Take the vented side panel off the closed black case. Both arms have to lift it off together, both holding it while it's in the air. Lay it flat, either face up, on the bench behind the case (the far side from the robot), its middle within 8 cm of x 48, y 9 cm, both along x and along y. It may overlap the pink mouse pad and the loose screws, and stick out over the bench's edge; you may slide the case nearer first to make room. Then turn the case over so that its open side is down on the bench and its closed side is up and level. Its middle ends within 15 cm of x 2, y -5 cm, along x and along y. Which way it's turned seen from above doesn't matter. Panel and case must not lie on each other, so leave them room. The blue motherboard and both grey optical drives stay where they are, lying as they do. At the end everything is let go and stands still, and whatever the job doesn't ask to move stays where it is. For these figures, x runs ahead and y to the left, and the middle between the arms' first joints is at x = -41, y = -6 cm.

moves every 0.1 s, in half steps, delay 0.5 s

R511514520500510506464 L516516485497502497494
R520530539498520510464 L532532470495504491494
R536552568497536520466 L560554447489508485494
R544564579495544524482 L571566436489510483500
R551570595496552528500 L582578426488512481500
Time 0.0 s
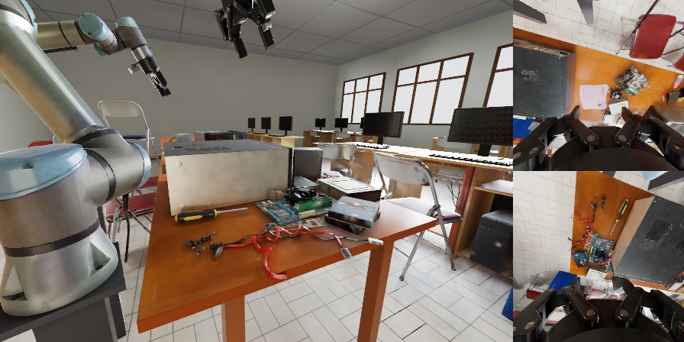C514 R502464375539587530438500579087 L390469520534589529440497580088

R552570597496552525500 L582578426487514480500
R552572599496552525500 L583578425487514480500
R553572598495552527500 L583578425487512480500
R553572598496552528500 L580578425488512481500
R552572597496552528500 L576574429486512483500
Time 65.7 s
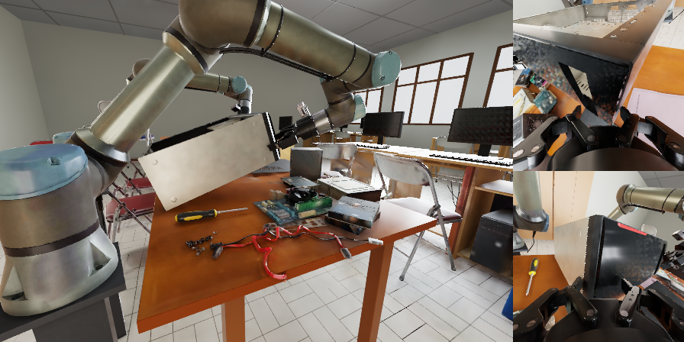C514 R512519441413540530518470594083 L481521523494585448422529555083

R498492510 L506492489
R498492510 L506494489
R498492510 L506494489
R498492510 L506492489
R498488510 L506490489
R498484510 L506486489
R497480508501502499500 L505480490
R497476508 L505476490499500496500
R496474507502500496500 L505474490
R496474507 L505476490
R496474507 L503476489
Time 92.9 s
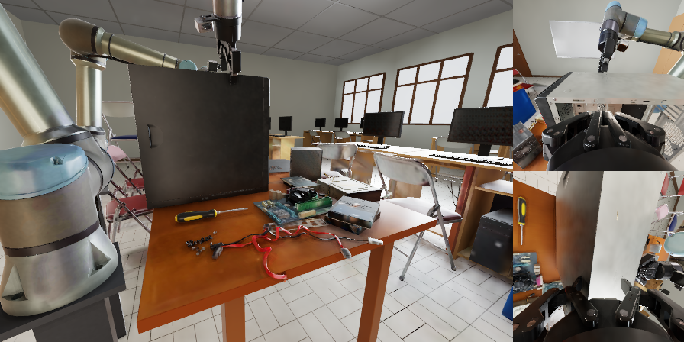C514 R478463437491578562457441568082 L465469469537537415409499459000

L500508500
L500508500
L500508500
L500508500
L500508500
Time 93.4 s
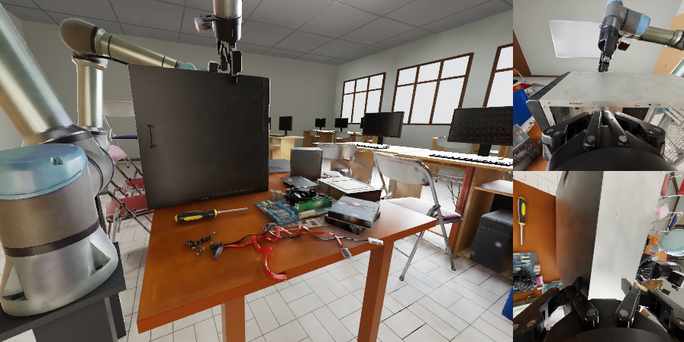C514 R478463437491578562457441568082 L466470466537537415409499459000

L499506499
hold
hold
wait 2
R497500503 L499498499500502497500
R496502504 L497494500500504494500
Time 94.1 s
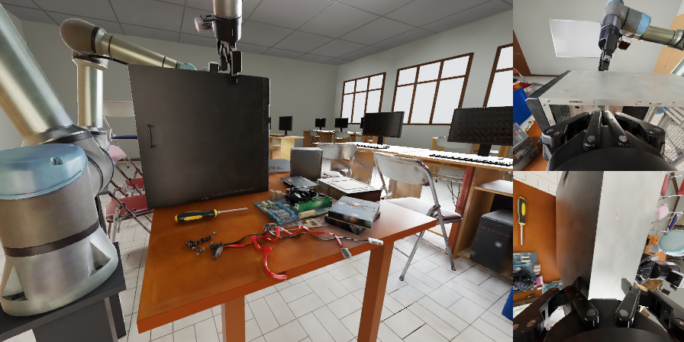C514 R478463437491578562457441568082 L466471466537538415409498459000

R496502504 L497494500
R496502504 L500494500
R496500507 L498498504
R494498511 L497498508
R492494515 L495498515
R491492520 L494496520
R489488524 L491496525
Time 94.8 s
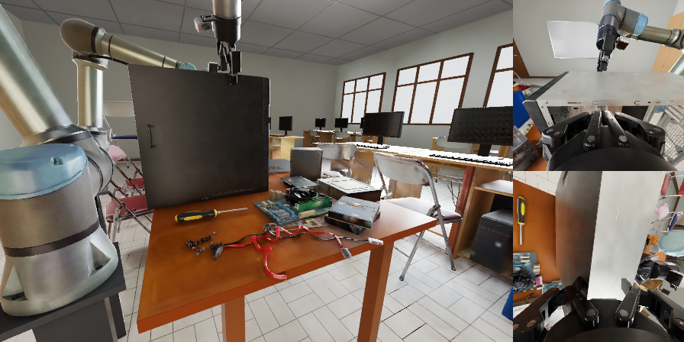C514 R477463437492578562457441568082 L465471466536537414408500461000

R488488528 L489498527
R489490521 L492498521
R489490521 L492498521
R488490522 L492500524
R486488529 L491500528
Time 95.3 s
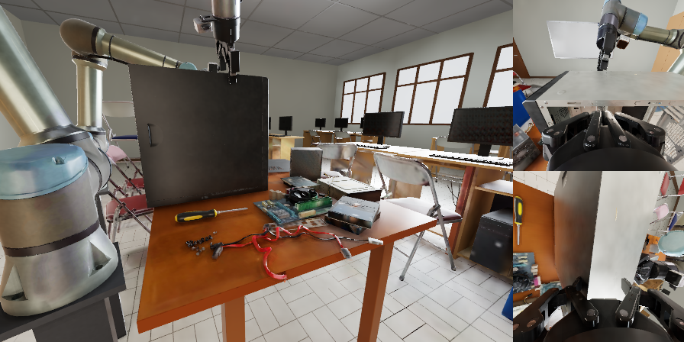C514 R476462440492578562457441569082 L464471468536537414408500461000

R488488528 L491502528
R489490527 L489500527
R488490525 L491502525
R491492520 L494500520
R489494518 L495502518
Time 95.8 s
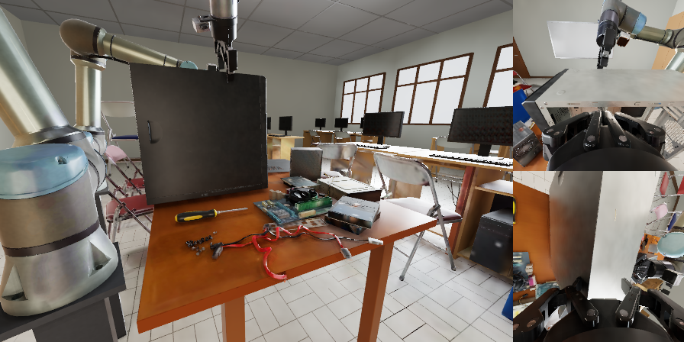C514 R474460445492578562457441569082 L462471473536537414408500461000

R491494517 L495502518
R491494520 L494502520
R491494517 L494502517
R492496515 L494502517
R495496510 L497502511
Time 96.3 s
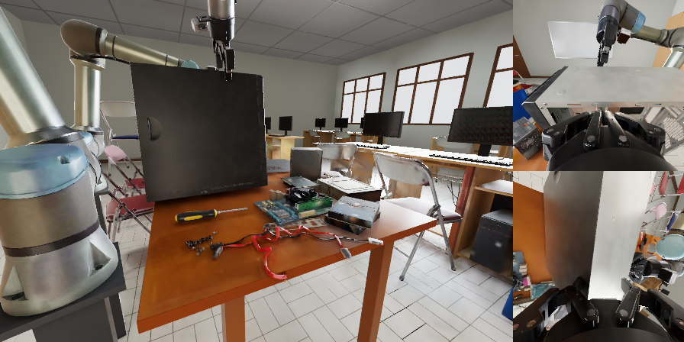C514 R472458450492578562457441569082 L460471478536537414408500461000

R495498510 L497500511
R495498510 L498502510
R493498512 L497502511
R494498511 L497502511
R495498510 L497500511
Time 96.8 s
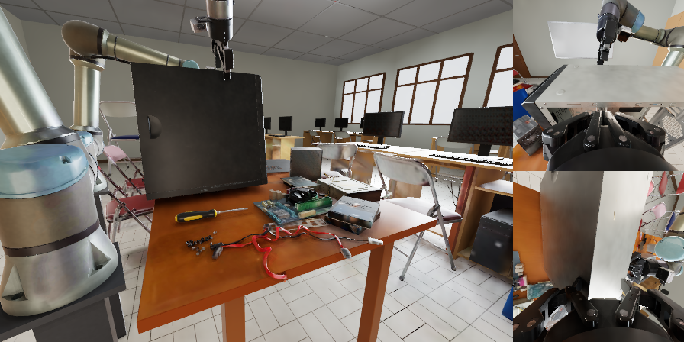C514 R470457453492578562457441569082 L459472481536537414408500461000

R496498507 L498500510
R496498507 L497500508
R496498507 L498502507
R496498507 L498502507
R496498507 L498500507
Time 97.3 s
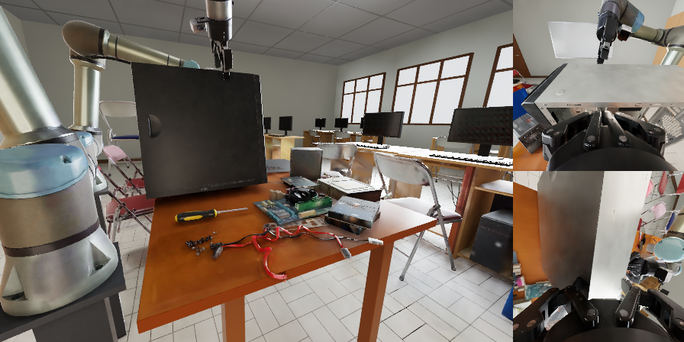C514 R469456455492578562457441569082 L458472483536537414408500461000

R496498507 L498500507
R496498507 L500500508
R496498507 L500502508
R496498507 L498500507
R496498507 L498500507
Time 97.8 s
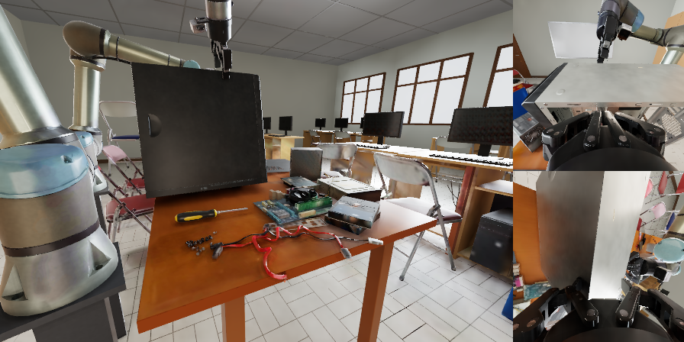C514 R469456457492578562457441569082 L457472485536537414408500461000

R497498506 L498500507
R497498506 L498500507
R497498506 L498502507
R497498506 L500500506
R497498503 L500500506
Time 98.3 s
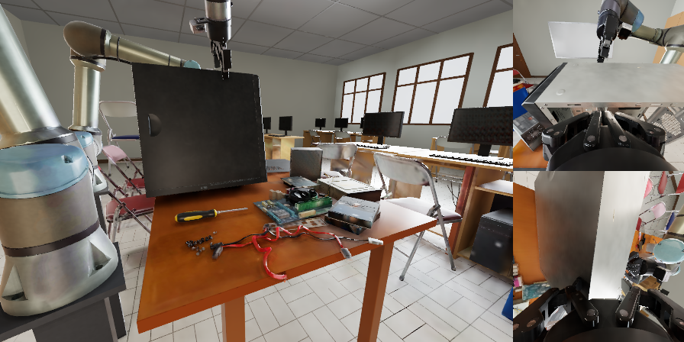C514 R468456458492578562457441569082 L457473486536537414408500461000

hold
hold
hold
hold
hold
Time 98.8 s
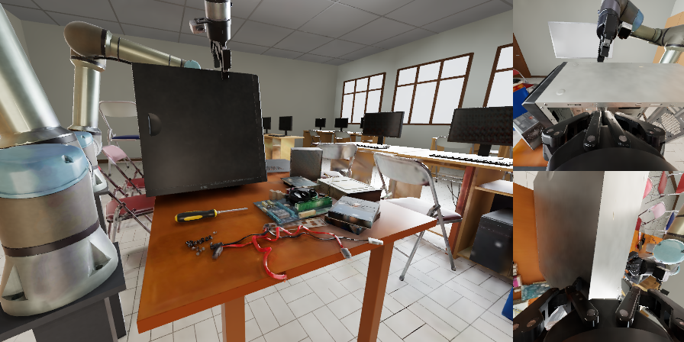C514 R468455459492578562457441569082 L457473487536537414408500461000

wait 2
R497500508 L497502506500498503500
R492498515 L494504514500498506500
R491496525 L491508522497496511500
R489496527 L491508528497494514500
R491496528 L491510528497494514500
R491498525 L491510528498494516500
R491498528 L489510527497494517500
R489498529 L491510528497492517500
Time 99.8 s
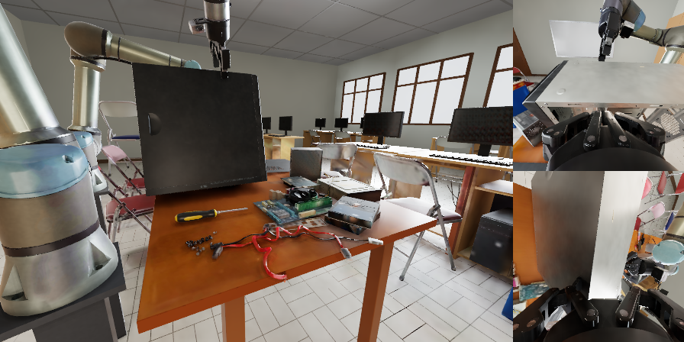C514 R467455461491578562457441568082 L456473489536538415408497460000

R492500524 L491508522495494513500
R492500524 L492510524497494514500
R491500525 L491510525495492515500
R489500529 L491512528498490518500
R492500524 L491510522497492514500
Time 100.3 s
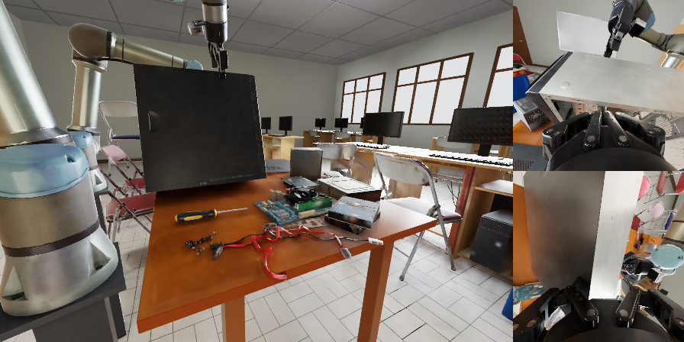C514 R464454467491578562457441568082 L454475495536540415411485456000

R492500524 L491512522497494514500
R491500525 L491512525495494515500
R489500529 L491512528497492517500
R492502524 L494510522498494513500
R492502524 L492510521497494511500
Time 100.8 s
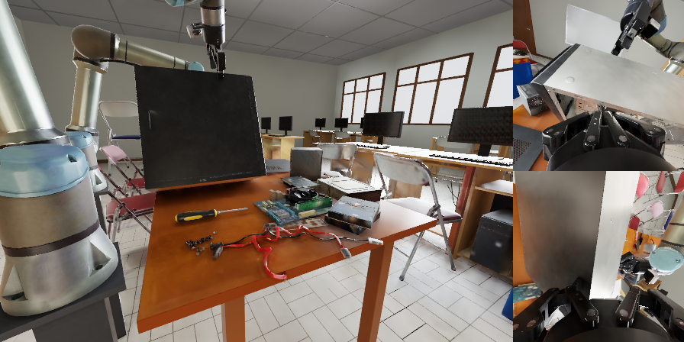C514 R461453473491578562457441568082 L451478501536542417417474451000

R491502525 L492512524497494511500
R489502529 L489514527497494514500
R492502524 L492512521498496510500
R492504524 L492512521498498507500
R492504527 L491512522498498504500
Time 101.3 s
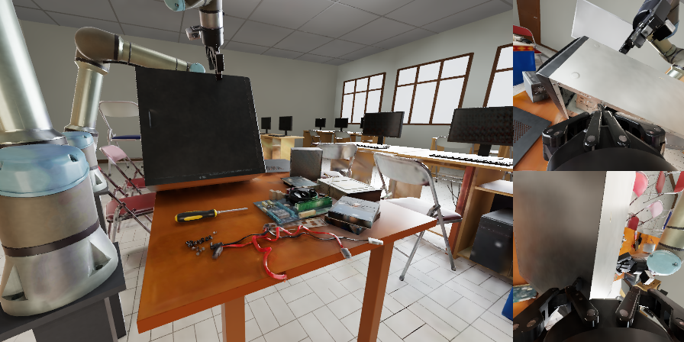C514 R459453479491578562457441568082 L449480506535544417423464448000

R490504531 L489514527498498504500
R494504522 L491512520
R492504524 L492512521
R491506525 L492512521
R489506532 L491516525
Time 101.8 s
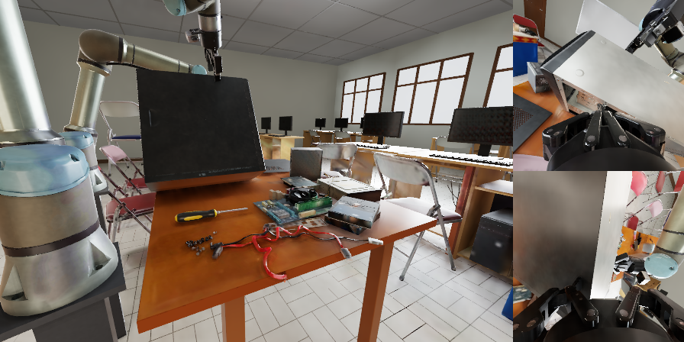C514 R456453484491578562457441568082 L448483511535545418428457446000

R494504522 L492512518
R494504522 L491512520
R492506524 L491514520
R489508529 L491516522
R492506524 L492514518
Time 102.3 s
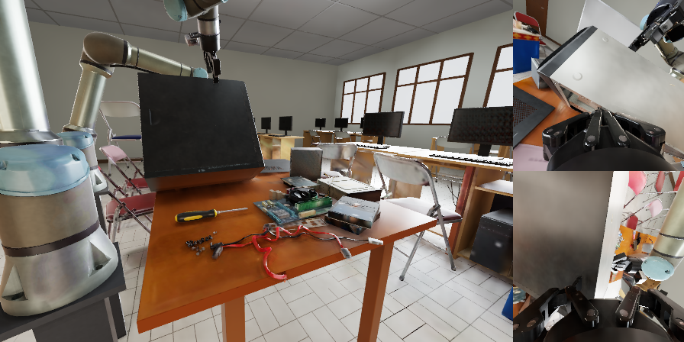C514 R454454490491578562457441568082 L445486516535545418429455446000

R498504513 L494512517
R501502504 L494510517
L494510517
L494510514
L495510513
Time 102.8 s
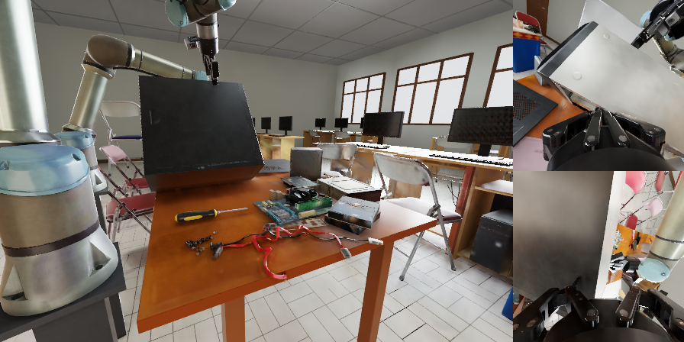C514 R451455496491578562457441568082 L443489521535545418429455446000

L495508510
L497508511
L497506508
L497506508
L497504506
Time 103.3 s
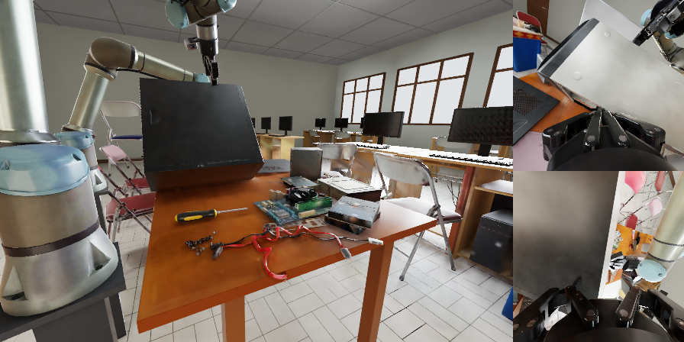C514 R451455497491578562457441568082 L442492525535545418429455446000

L498506507
L498504504
L498504504
L498502504
L498504504
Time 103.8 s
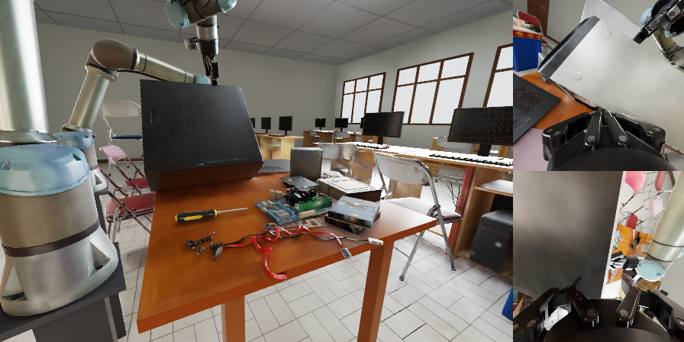C514 R451455497491578562457441568082 L441494527535545418429455446000

L498502504
L498502504
L498502504
L498502504
L498502504
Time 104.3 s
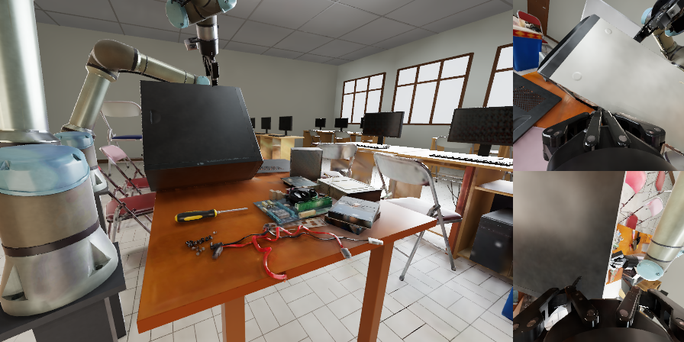C514 R451455497491578562457441568082 L440495528535545418429455446000

hold
L500502503
L500502503
L500504503
L500502503
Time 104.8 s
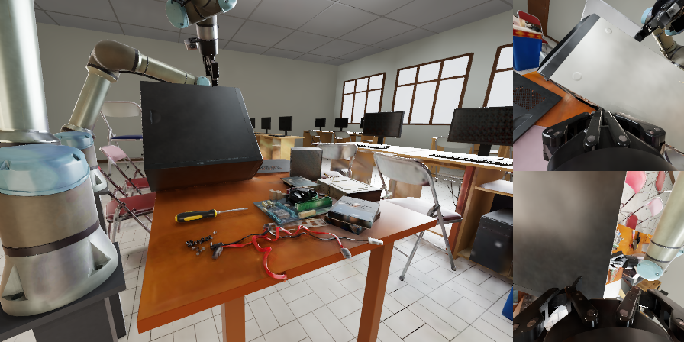C514 R451455497491578562457441568082 L440495529535545418429455446000

L500502503
hold
hold
hold
hold
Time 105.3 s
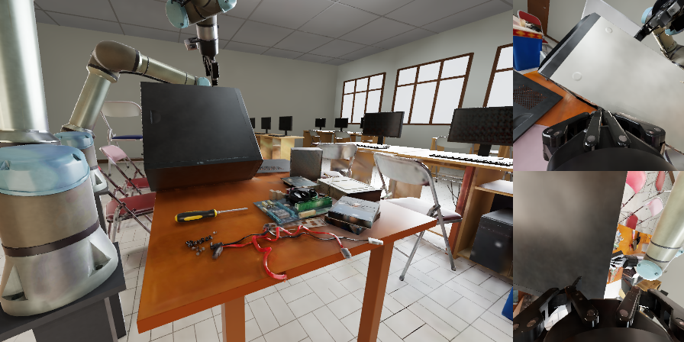C514 R451455497491578562457441568082 L440496530535545418429455446000

R503492492 L499502501
R506482486 L500504503
R508474479 L498504504
R506472480 L498506504
R508474479 L497506506
R508476479 L497506506
R509478475 L497506506
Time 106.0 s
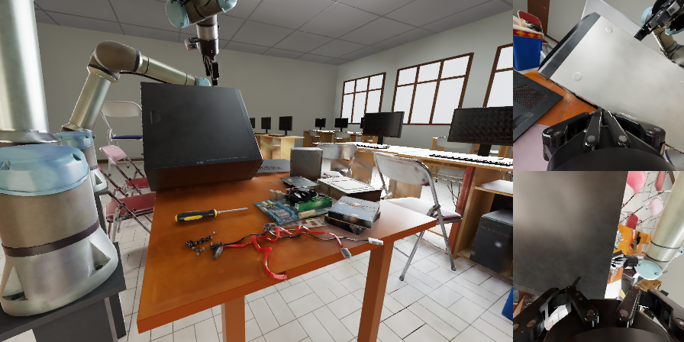C514 R452454496491578562457441569082 L439496530535545418429455446000

R509478475499500499500 L497506506
R511478473 L497506506
R512480475497500497500 L497506506
R511480473 L497506506
R508482479 L497506506
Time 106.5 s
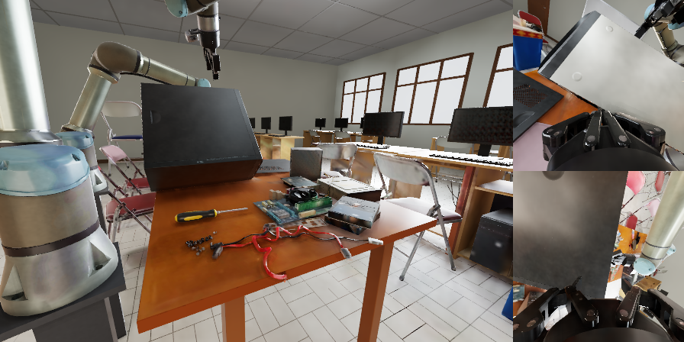C514 R454449492491578562457441569082 L439498531535545418429455446000

R511484476499500496500 L497508506
R512488475 L497508508
R514488471496502496500 L495510510
R512490469 L495510510
R514490471494502497500 L497510508
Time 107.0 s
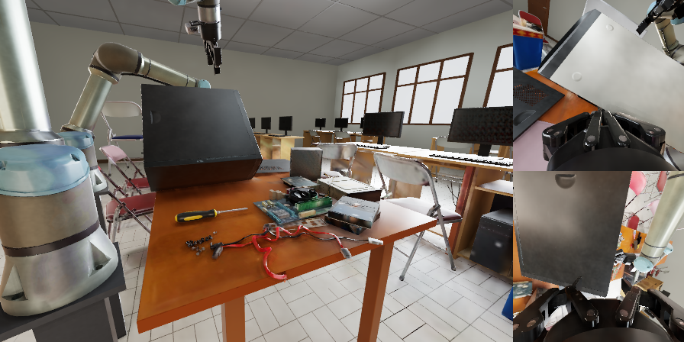C514 R456445486493579560457443570082 L439499533535545418429455446000

R514488471 L497510508
R512490475497500497500 L496510507
R511492473497502497500 L496510507
R511494473496502496500 L496510507
R514494471496502496500 L495512510
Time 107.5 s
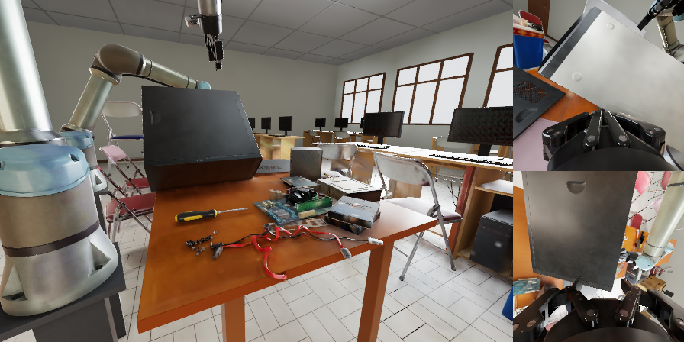C514 R459443480495581559456446571082 L438501534535545418429455446000

R515492469496500496500 L495512510
R514492471496500496500 L495514510
R514492471496502496500 L495512510
R512492475 L497512508
R514492474497502497500 L497510508
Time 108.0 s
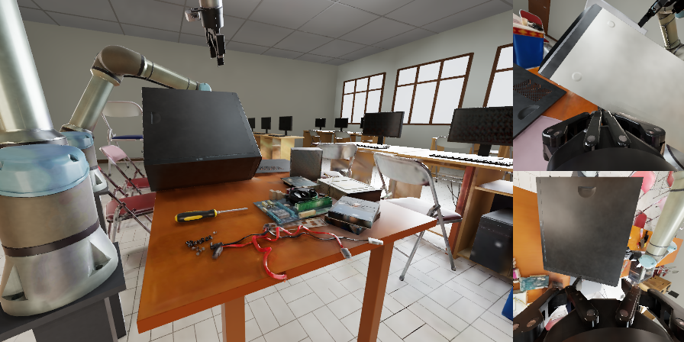C514 R462441474498583556456449574082 L437503536535545418429455446000

R512494472496500496500 L497512508
R514494471496502496500 L495512510
R514492471496502496500 L495512510
R514492471 L497512508
R514492471496500496500 L497512508
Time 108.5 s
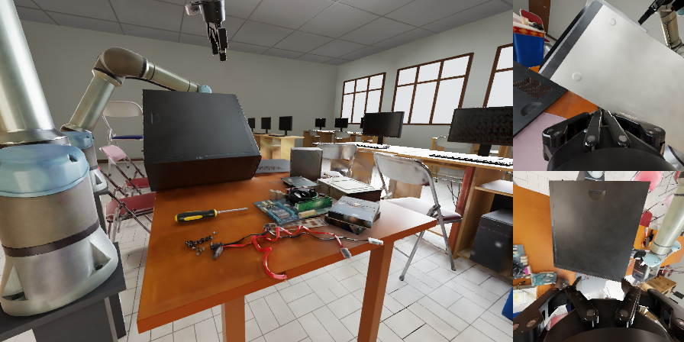C514 R466440468501584554455452576082 L436505539535545418429455446000

R512492472 L496512507
R511494473496502496500 L496512507
R512492472496502496500 L497512508
R514494471494502497500 L497514508
R515492469496500496500 L497512508
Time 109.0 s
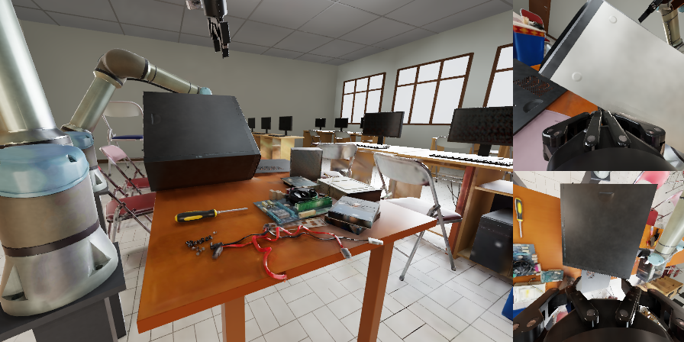C514 R469438461504586551455456578082 L435508541535545418429455446000

R514492471496502496500 L497512508
R514492471 L497512508
R512496475496502498500 L497512508
R514494474497500497500 L496512507
R514494474496500496500 L497512508
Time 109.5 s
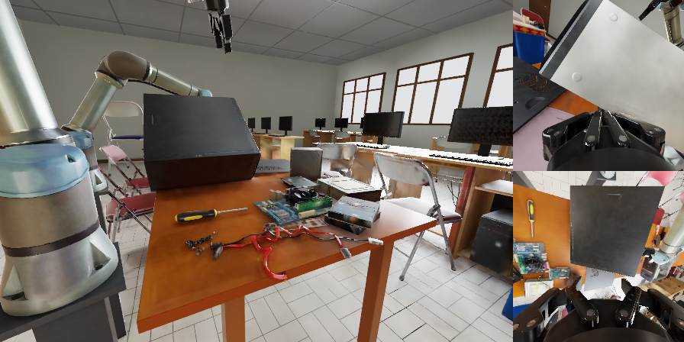C514 R472437455507588548454460580082 L434511542535545418429455446000

R515492469496502496500 L497514508
R512494469494502497500 L497514508
R514492471496502496500 L497514508
R514492471 L497512508
R512492475497502497500 L497512508
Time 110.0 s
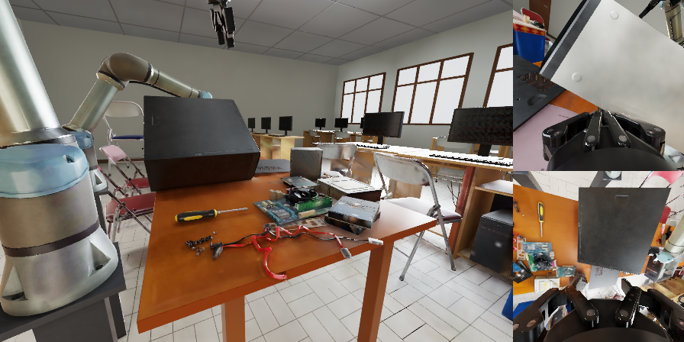C514 R476436449509589545454464581082 L434513544535545418429455446000

R511494473497502497500 L497512506
R512494475496502496500 L497512506
R514494471496500496500 L497512506
R514494471494500497500 L496514507
R515492469496500496500 L497514508
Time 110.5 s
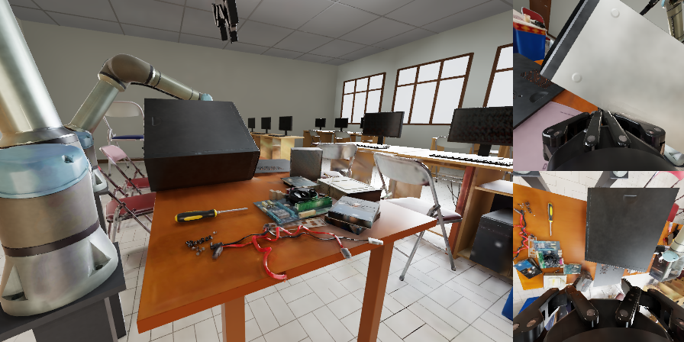C514 R479434442512590542454468583082 L433516546535545418429455446000

R514492471496502496500 L497514508
R511494473 L498512507
R511494473494502497500 L498512507
R514492474 L498512507
R515492472496502496500 L497514508
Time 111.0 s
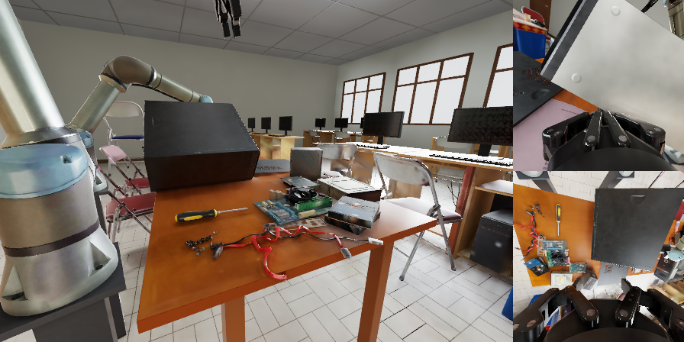C514 R482433436515591539454472584082 L432519548535545418429455446000

R517494471496502496500 L497514508
R512494469496502496500 L498514507
R514494471496500496500 L497512506
R509494475 L497510506
R512496475497500497500 L496514507
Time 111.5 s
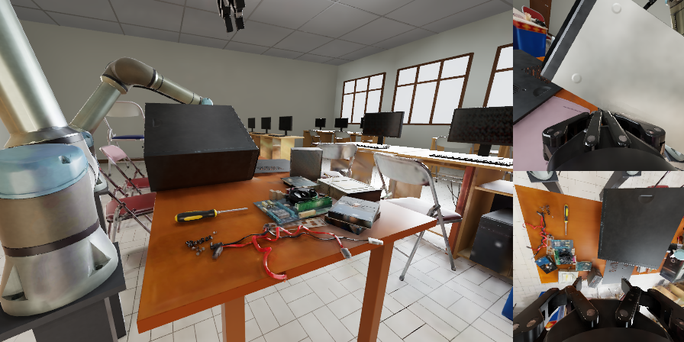C514 R486432430518592535455476586082 L431522550535545418429455446000

R512494472494502497500 L497520508
R514494471494502497500 L495522510
R514492471496502496500 L497522511
R511496479 L497516508
R505498490 L497520508
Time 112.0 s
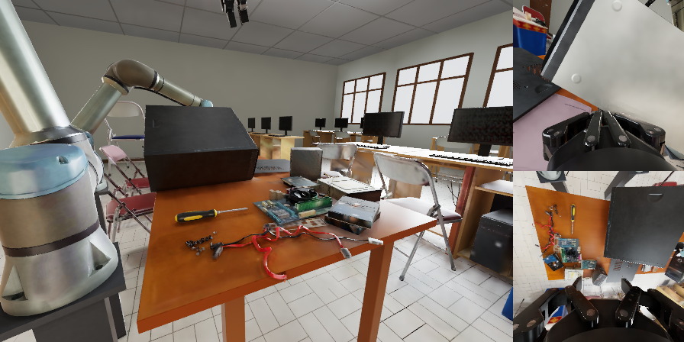C514 R489430424521592533455480587082 L431525551535545418429455446000

L497524508
L495530510
L497522506
L498522504
L498526504
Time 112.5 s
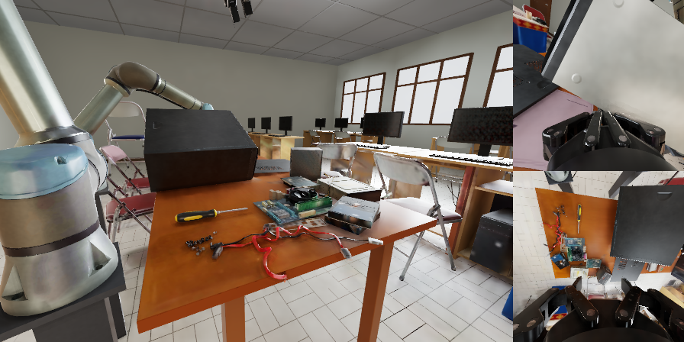C514 R492429418524592530456483588082 L430530553535545418429455446000

L497532506
L497522503
L502522496
L503524489
L508530485
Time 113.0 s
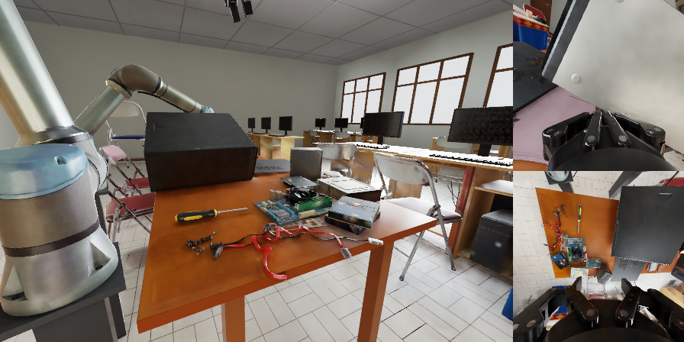C514 R492429418524592530456483588082 L429535555535545418429455446000

L506522486
L509520483
L509520480
L512522475
L508512485
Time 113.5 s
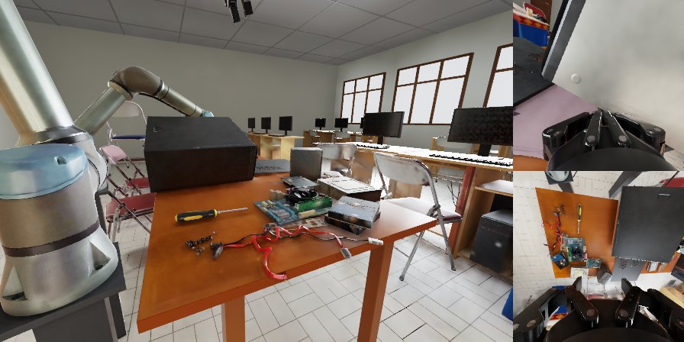C514 R492429418524592530455483588082 L429541555535545418429456446000

L509508480
L511508479
L514512471
L511508479
L511504479
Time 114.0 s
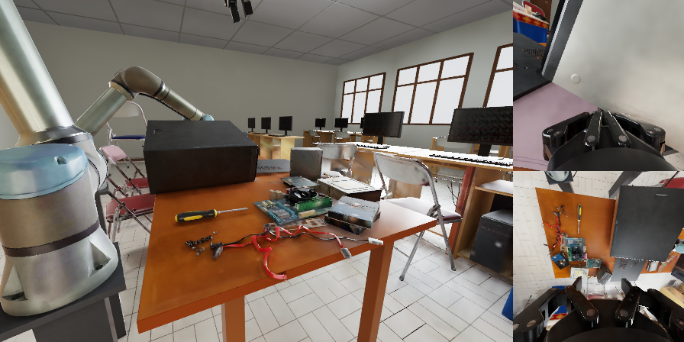C514 R492429418524592530455483588082 L431546551535545418429455446000

L511504479
L511506476
L511506479
L508502485
L509500486
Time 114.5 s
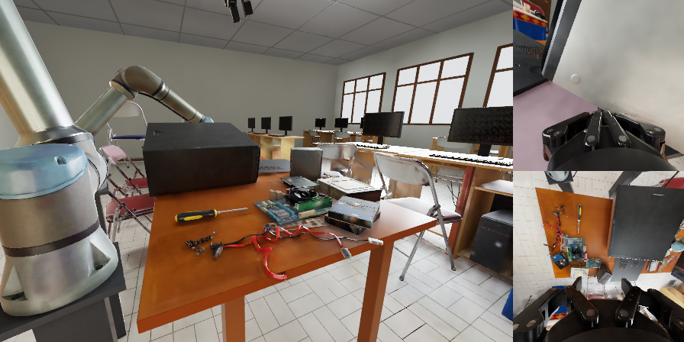C514 R492429418524592530455483588082 L432549546535545418429455446000

L508500485
L509500483
L508500485
L507500488
L507500488
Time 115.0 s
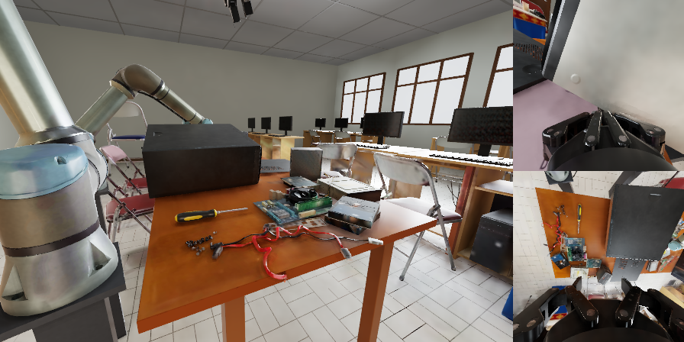C514 R492429418524592530455483588082 L434551542535545418429455446000

L507498490
L506498492
L505498490
L505498490
L505496490
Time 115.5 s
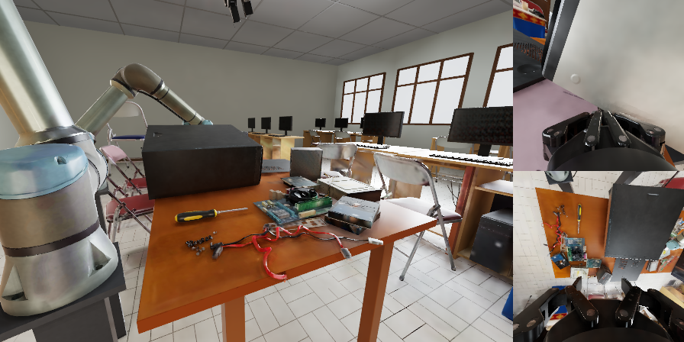C514 R492429418524592530455483588082 L435553540535545418429455446000

L504496493
L504496493
L504498493
L504498493
L504498493
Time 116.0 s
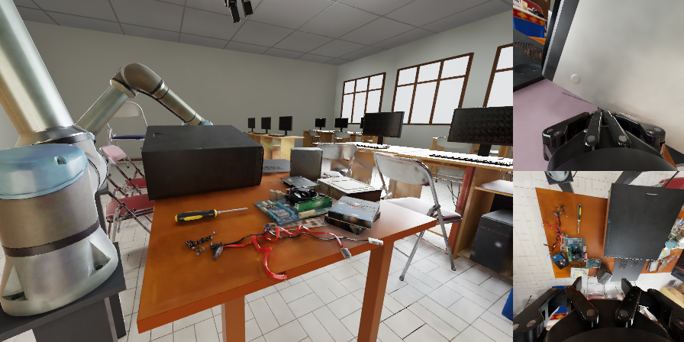C514 R492429418524592530455483588082 L436553538535545418429455446000

L506496495
L504496493
L504496493
L504496493
L504496493
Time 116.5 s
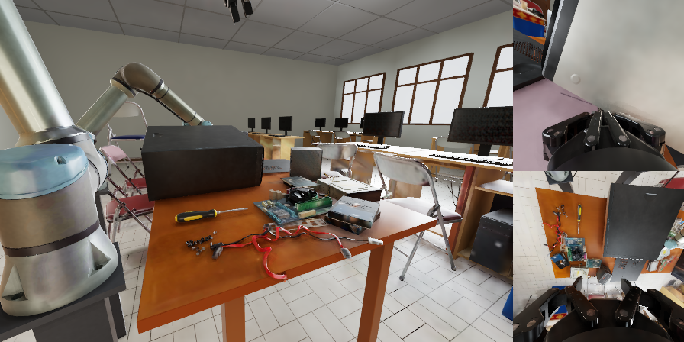C514 R492429418524592530455483588082 L436554537535545418429455446000

L504496493
L504496493
L504496496
L503496497
L501496499
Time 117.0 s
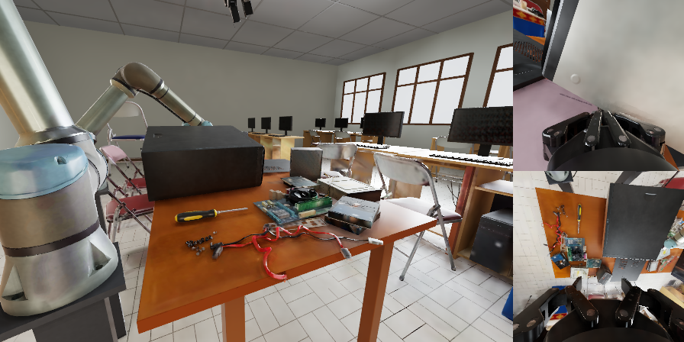C514 R492429418524592530455483588082 L437554536535545418429455446000

L501496499
L501496499
hold
hold
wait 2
L503502494
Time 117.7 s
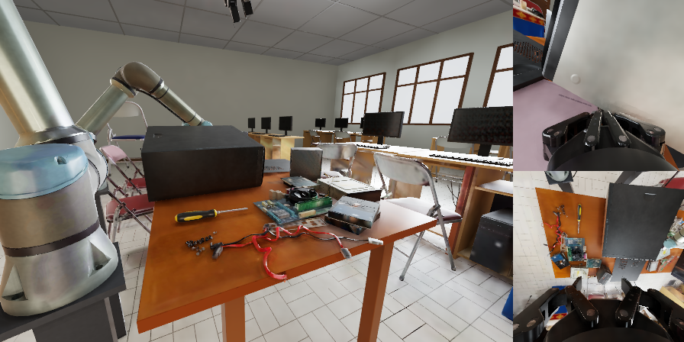C514 R492429418524592530455483588082 L437554535535545418429455446000

L505504490501500499500
L509506480503502497500
L509506475504502496500
L511508471504504493500
L511508471504504493500
L511506479503504494500
L509506478503502494500
